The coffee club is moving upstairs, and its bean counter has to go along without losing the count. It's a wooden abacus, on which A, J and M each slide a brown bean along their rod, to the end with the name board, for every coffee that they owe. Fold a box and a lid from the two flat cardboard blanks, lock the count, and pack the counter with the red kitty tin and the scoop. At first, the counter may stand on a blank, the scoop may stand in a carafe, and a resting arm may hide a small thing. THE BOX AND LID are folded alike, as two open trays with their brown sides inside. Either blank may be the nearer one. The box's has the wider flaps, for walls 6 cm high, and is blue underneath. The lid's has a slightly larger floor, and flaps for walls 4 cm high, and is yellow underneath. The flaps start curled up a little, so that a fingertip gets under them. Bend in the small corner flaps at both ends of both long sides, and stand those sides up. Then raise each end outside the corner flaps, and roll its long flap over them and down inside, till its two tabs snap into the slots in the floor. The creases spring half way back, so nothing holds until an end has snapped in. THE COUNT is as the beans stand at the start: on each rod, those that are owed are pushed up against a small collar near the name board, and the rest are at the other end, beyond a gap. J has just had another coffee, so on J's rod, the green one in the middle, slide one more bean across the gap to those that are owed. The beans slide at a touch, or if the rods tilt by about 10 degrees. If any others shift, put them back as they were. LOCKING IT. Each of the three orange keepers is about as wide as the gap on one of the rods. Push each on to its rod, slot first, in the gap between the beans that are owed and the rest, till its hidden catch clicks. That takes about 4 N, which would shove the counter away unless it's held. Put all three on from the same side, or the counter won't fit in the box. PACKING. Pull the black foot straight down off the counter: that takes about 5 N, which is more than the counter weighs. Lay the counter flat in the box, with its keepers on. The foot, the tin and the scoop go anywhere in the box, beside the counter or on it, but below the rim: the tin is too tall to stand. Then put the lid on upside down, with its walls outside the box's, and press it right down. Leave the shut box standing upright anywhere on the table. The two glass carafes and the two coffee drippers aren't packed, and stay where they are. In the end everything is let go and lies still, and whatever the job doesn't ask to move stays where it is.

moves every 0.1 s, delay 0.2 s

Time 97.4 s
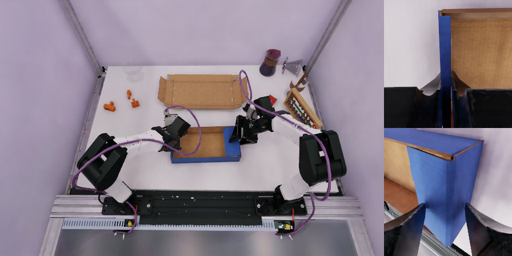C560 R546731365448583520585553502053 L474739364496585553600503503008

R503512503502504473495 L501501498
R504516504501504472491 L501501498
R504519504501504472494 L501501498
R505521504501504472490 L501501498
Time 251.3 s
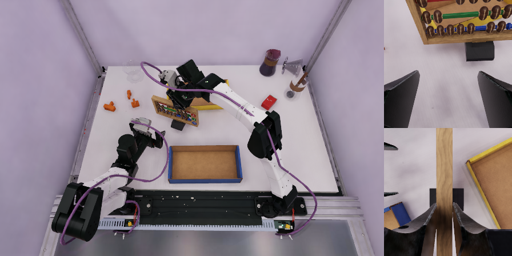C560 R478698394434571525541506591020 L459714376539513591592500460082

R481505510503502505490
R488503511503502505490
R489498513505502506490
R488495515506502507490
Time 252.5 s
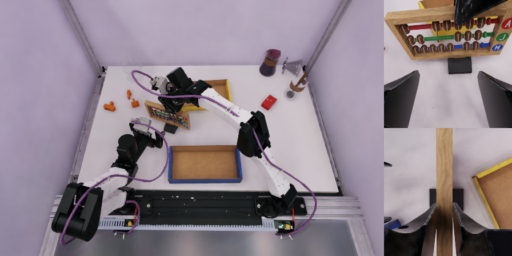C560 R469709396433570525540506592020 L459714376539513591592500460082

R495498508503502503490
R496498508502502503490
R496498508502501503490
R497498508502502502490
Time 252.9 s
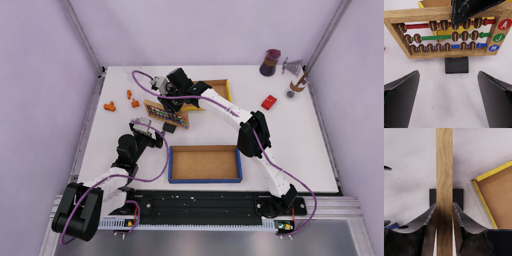C560 R469709397432568526540505592020 L459714376539513591592500460082

R497498507502501502490
R497498507502501502490
R497498507502501502490
R497498507502501502490
R497498507502501502490
R497498507502501502490
R497498507502501502490
R497498507
R498498506
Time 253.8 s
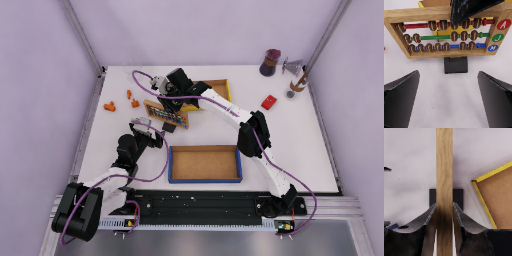C560 R468709397431568526540505592020 L459714376539513591592500460082

R500498504
R500498503
R501498503
R501498503
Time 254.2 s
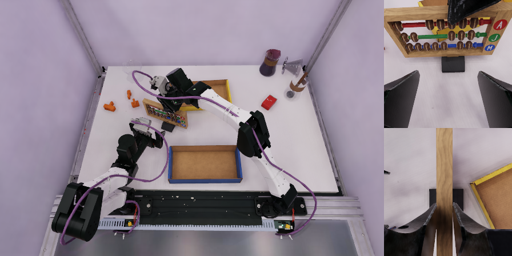C560 R468709398431567527540505592020 L459714376539513591592500460082

R501498503
R501498503
R501498503
R501498503
R501498503
R500498502
R499497501
R499498501
R499498501 L504509507498499500500
R499498501 L508518515497499501500
R499498501 L512524522496499501500
R499498501 L515524525497499500500
R500498501 L516515526501499499500
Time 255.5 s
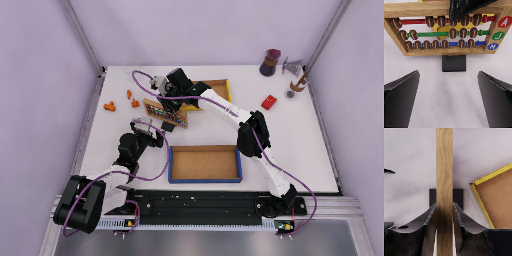C560 R468709398431567527540505592020 L460721379538521590592499461082

R500498501 L517502529506499497500
R500498501 L513495522506499497500
R500498501 L512497518505499496500
R500498501 L511498515505499497500
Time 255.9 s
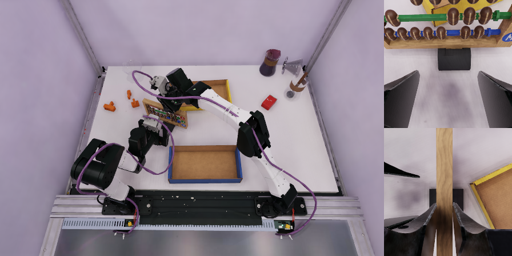C560 R468709398431567527540505592020 L463731386537527589592500462082

R500498501 L511499512504500497500
R499498500 L510504510503500498500
R499498500 L509500508503500497500
R499498500 L510499510504500497500
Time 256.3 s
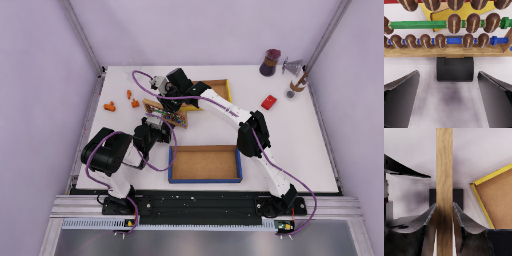C560 R468709398431567527540505592020 L464733389536526589593500462082

R500498501 L509498506503500497500
R500498501 L509497505503500497500
R500498501 L508498505502501498500
R500498501 L508500506502501498500
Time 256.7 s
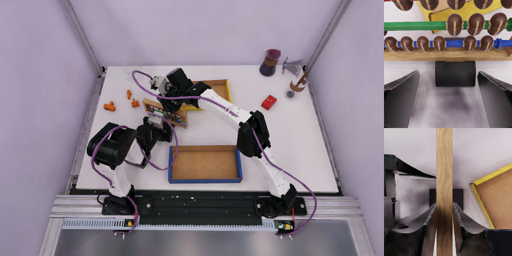C560 R468709398431567527540505592020 L466735392536525590593500463082

R500498501 L508502505
R500498500 L508503504
R499498500 L508500502
R499498500 L507496501502501498500
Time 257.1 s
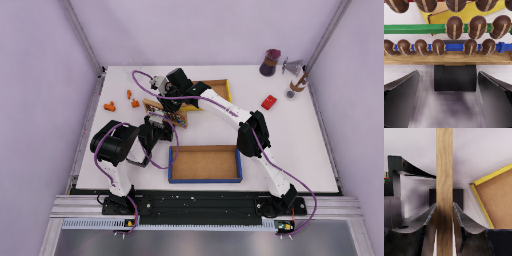C560 R467709398431567527540505592020 L466737394536525590593500463082

R500498500 L507494500502501498500
R500498500 L506495499
R501498500 L506495499
R500498499 L506495499
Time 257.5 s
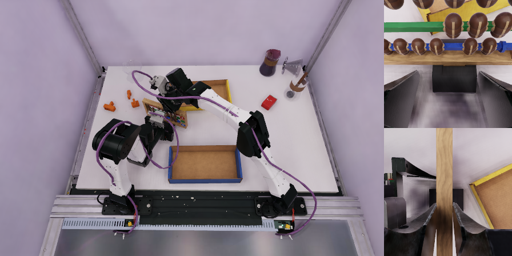C560 R467709398430567527540504592020 L467737394536525590593500463082

R501498500 L506495499
R500498499 L506495499
R501498500 L506495499
R500498499 L506495499
R500498499 L506495499
R500498499 L505495499
R501498500 L503496500
R501498500 L501497500
R501498500
R500498499
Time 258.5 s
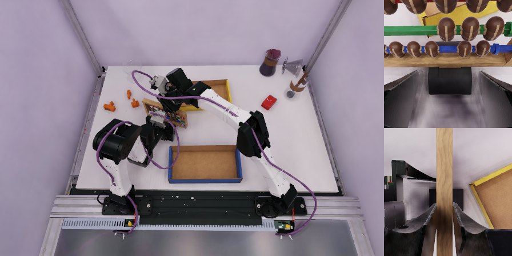C560 R467709398430567527540504592020 L468736394538524590592499462082

R500498499
R500498499
R500498499
R500498499
R500498499
R501498499
R501498500
R501498500
R501498500
R500498499 L500499500501500500473
R500498499 L500499500501500500473
R500498499 L500500500500500500480
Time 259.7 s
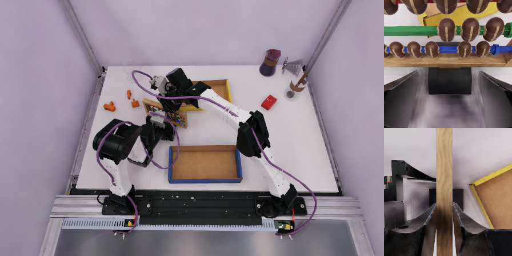C560 R467709398430567527540504592020 L468736394537523590592499462075

hold
R501498499 L498501500
L498501500
L498501500
L499502500500499500472
L499501500500499500472
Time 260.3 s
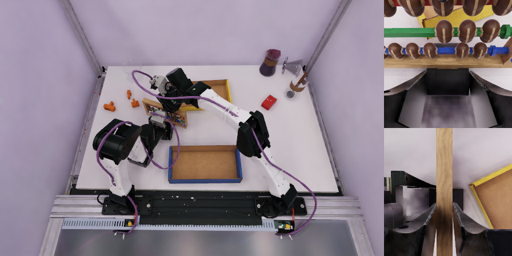C560 R467709398430566527540504592020 L469736394538523590592498462056

L498501500500499500473
L498501500
hold
L498501500
L498501500
L499501500
L498501500
L498501500
L499507500499499500490
L499513500498499501490
R501493499 L499519500497499501490
R501487499 L499525500496499502490
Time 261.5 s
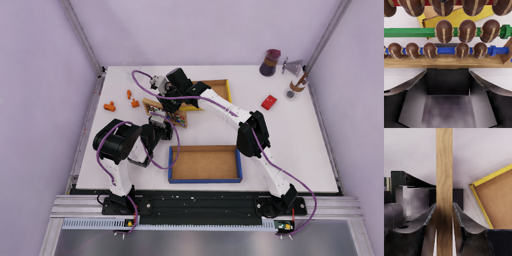C560 R467709398430566527540504592020 L469736394538522590592498462056

R501480498 L498530499494499503490
R499476498 L496536499492499504490
R497478497 L494542496489499505490
R497485496 L494548493487499505490
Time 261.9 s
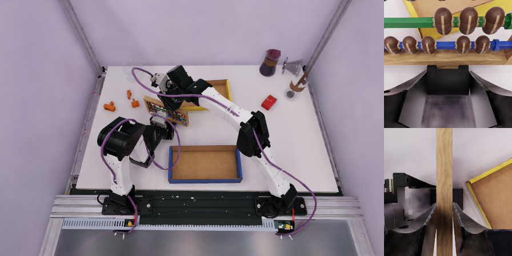C560 R469703399431566529542503591020 L471735396539517590592498461056

R498492495498498500490 L494550490486499506490
R500498493497498499490 L493550488484499506490
R502499491496498498490 L493551486483500506490
R503494491497498499490 L492552485481500507490
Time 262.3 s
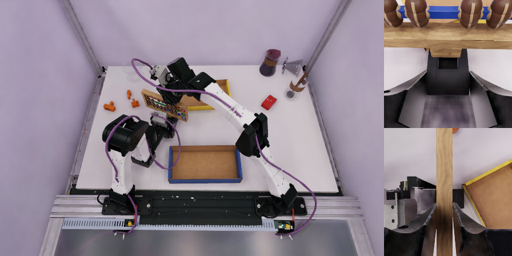C560 R469695399430565530542502591020 L471735398539513591592499461056

R499494494 L493553485481500507490
R497500496 L492554485481500507490
R496502497 L493555484481500507490
R494502498 L493556484481500507490
